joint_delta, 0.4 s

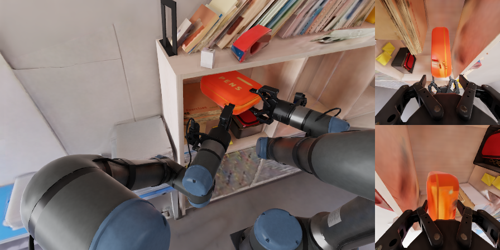R joints -115 -85 -143 34 137 79, 410 -427 509, 91 39 -16, -14 -7 -99, 77. L joints -142 -115 -113 48 98 -91, 356 -312 508, 72 -69 -1, 0 -1 100, 87. Camera -116 11 993, 68 -23 -70, -32 -95 0

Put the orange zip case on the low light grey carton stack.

R500500500500500500483 L517463575455473500500
